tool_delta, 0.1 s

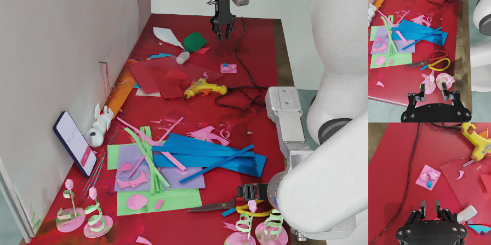R 137 549 1266, 10 97 -20, -89 0 -45, 21. L 133 482 468, -5 71 70, 100 0 7, 34. Camera 661, 0 59 81, 100 0 0

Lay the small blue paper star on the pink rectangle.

done
